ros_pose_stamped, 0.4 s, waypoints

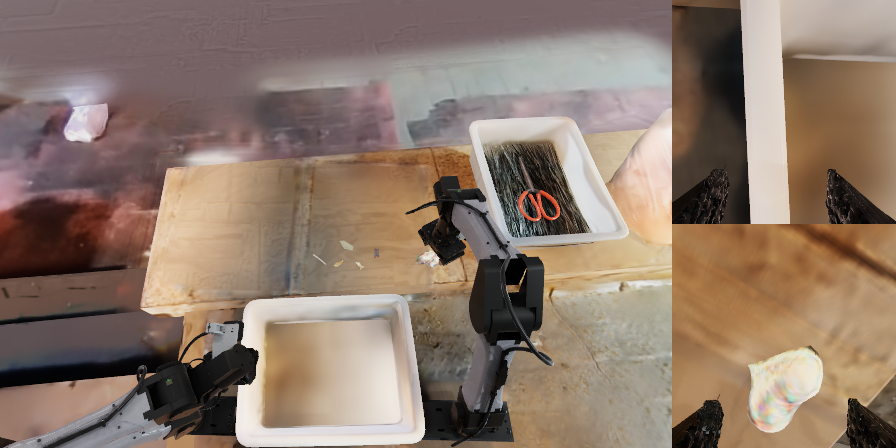R 399 -286 41, -3 0 -100, -87 -50 3, 67. L 123 194 55, 42 -17 -89, 2 -98 20, 54. Camera 17 -42 922, 47 3 -88, 2 -100 -2
right_pose: {position: {x: 0.3987, y: -0.2864, z: 0.0408}, orientation: {x: 0.865, y: -0.502, z: -0.015, w: 0.009}}
right_gripper: {position: 0.0668}
left_pose: {position: {x: 0.1235, y: 0.1937, z: 0.0550}, orientation: {x: 0.972, y: 0.032, z: 0.212, w: 0.094}}
left_gripper: {position: 0.0539}

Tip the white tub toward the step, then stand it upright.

right_pose: {position: {x: 0.3994, y: -0.2882, z: 0.0181}, orientation: {x: 0.867, y: -0.498, z: -0.017, w: 0.017}}
right_gripper: {position: 0.0680}
left_pose: {position: {x: 0.1236, y: 0.1911, z: 0.0375}, orientation: {x: 0.967, y: 0.055, z: 0.230, w: 0.090}}
left_gripper: {position: 0.0479}
